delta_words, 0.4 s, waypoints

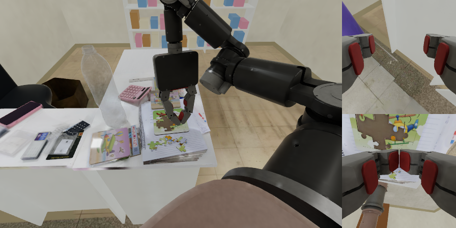R 35 478 436, 8 96 -27, 96 0 29, 9. L -716 757 87, -50 68 54, 74 2 67, 105. Base. Head -44 45. Camera 532, 0 70 71, 100 0 0

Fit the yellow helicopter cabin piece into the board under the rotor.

R left 9 near 16 tipaway 2 ccw 5 tipleft 1 close 1 L right 0 tipaway 0 open 1 B500500500
